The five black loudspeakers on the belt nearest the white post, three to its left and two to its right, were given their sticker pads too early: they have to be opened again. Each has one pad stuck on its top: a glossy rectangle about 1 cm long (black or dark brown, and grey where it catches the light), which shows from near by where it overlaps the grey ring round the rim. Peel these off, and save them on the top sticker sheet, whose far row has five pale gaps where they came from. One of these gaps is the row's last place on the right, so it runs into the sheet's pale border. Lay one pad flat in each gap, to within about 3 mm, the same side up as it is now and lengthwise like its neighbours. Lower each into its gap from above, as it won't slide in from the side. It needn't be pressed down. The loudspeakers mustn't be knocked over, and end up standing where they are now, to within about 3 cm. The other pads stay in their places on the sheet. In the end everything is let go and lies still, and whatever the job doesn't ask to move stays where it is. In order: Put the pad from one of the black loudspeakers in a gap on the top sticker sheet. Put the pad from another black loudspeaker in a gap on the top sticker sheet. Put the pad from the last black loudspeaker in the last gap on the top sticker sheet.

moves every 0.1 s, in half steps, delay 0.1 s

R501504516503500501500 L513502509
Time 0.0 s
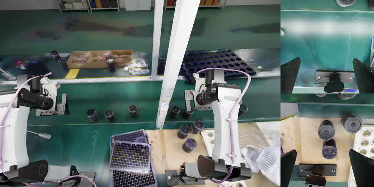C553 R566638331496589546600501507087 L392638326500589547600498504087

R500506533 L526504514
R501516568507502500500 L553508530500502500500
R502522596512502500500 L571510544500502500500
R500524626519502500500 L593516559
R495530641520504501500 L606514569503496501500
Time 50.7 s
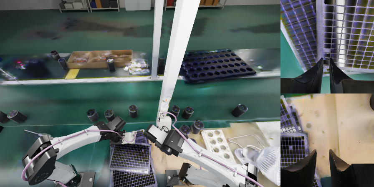C553 R525676303507582557600498491021 L463703306535594500494502400009

L530482502502508484500
L529482500500506486500
L529482500500506486500
L529480500500506486500
L527482502501506487500
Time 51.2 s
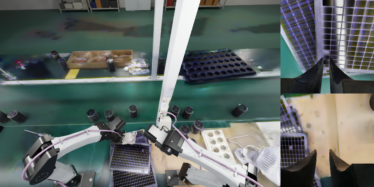C553 R525676303507582557600498491021 L464704306536593499492502400009

L521484503503504491500
L516484506503502493500
L510486508
L508486509
L505488508
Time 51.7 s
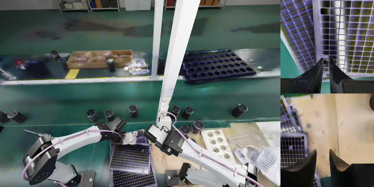C553 R525676303507582557600498491021 L466703305540592498490502401009

L502492506
L499494503
L499496503
L499496503
hold
hold
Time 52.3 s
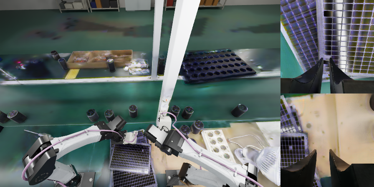C553 R525676303507582557600498491021 L467702306541591499490503401009

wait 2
L500502500
L503504501498502504500
L500508500
L499514498496502505500
L494522494494502506500
L494522494494502506500
L494522494494500506500
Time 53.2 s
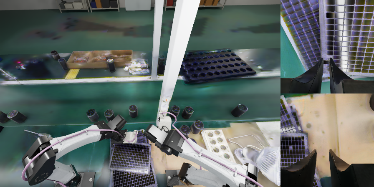C553 R525676303507582557600498491021 L468700307541591499489504401009

L494522494494500506500
L494522494494500506500
L494522494494500506500
L497518495494500506500
L497510495
L498506497
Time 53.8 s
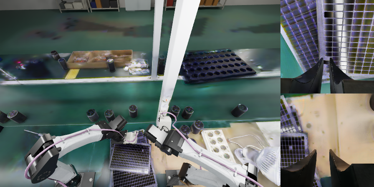C553 R525676303507582557600498491021 L467703306539592497489501401009

L500500500
hold
L499504498
L499508498498500501500
L498512497498500504500
L498516497496500505500
L496514498
L499510498
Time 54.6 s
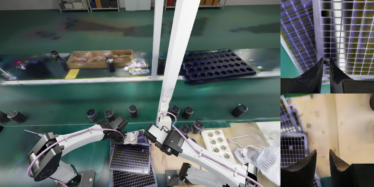C553 R525676303507582557600498491021 L467705306537593495489499401009

L499506498
L499506498498500501500
L499506498
L499506498
hold
hold
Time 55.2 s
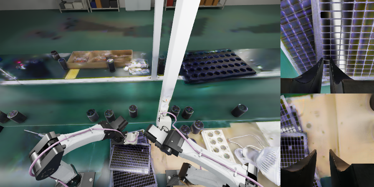C553 R525676303507582557600498491021 L467706306536593494489498401009

hold
L499504498
L499504498
L499504498
L499504498
L499504498
hold
hold
hold
L499504498
L496502498
L496502498
L498502497
L498502497
L498502497
L498502497
L498502497
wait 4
L499502498498500501518
L498502497498500501518
L498502497498500501513
hold
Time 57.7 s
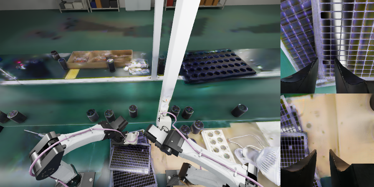C553 R525676303507582557600498491021 L467706306537593494489498401026

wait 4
L500496500
L501492502502500499500
L503482505505500497500
L506474506507500493500
L499454506505500490500
L492436505503500486500
L489404505502500477500
L486378511504500466500
L493370514507502462500
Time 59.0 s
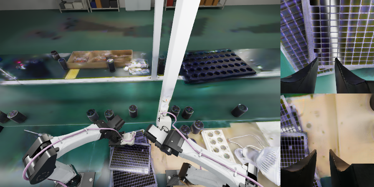C553 R525676303507582557600498491021 L461701302537592489490492401026

L501370516513504461500
L507392515513504465500
L508410512513504472500
L511428514514504477500
L512440519514502481500
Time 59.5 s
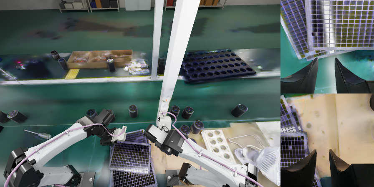C553 R525676303507582557600498491021 L457686300550586487490491401026

L513448520514502484500
L513452520513502487500
L514454522516500488500
L512454523516500488500
L512456523515500490500
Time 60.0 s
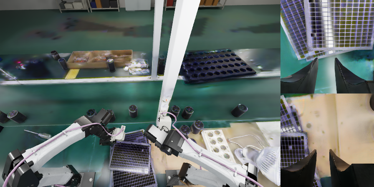C553 R525676303507582557600498491021 L457684300552584486488491401026

L510462520513500491500
L505478511508500495500
L499494503
hold
hold
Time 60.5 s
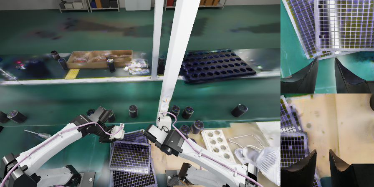C553 R525676303507582557600498491021 L459679302556582492488498401026

hold
hold
hold
hold
hold
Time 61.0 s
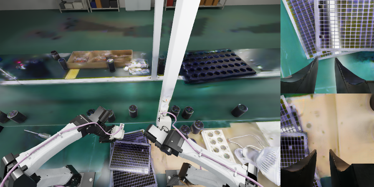C553 R525676303507582557600498491021 L459679302556582492488498401026

hold
hold
hold
hold
hold
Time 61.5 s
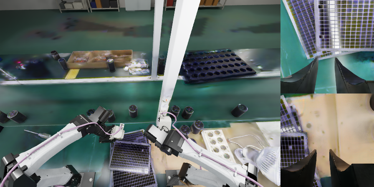C553 R525676303507582557600498491021 L459679302556582492488498401026

hold
hold
hold
hold
hold
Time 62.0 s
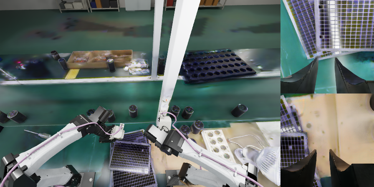C553 R525676303507582557600498491021 L459679302556582492488498401026

done
